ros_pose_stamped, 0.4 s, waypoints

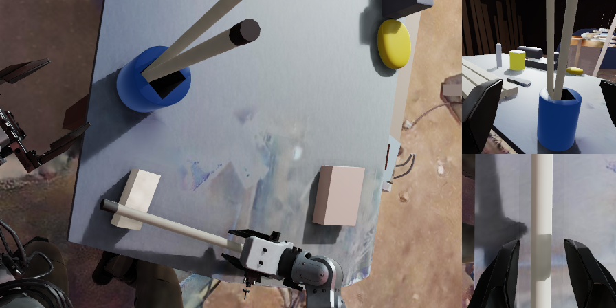R 179 -122 35, -2 55 -83, 100 2 -1, 35. L 277 242 193, 78 -58 21, -60 -80 4, 81. Camera 182 279 789, 17 -41 -90, 33 -84 44
right_pose: {position: {x: 0.1793, y: -0.1220, z: 0.0348}, orientation: {x: -0.673, y: -0.681, z: -0.197, w: 0.210}}
right_gripper: {position: 0.0348}
left_pose: {position: {x: 0.2773, y: 0.2422, z: 0.1926}, orientation: {x: 0.600, y: -0.187, z: 0.734, w: 0.258}}
left_gripper: {position: 0.0808}

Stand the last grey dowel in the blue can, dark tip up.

right_pose: {position: {x: 0.1775, y: -0.1189, z: 0.0292}, orientation: {x: -0.672, y: -0.683, z: -0.194, w: 0.211}}
right_gripper: {position: 0.0000}
left_pose: {position: {x: 0.2772, y: 0.2421, z: 0.1926}, orientation: {x: 0.600, y: -0.186, z: 0.734, w: 0.258}}
left_gripper: {position: 0.0818}
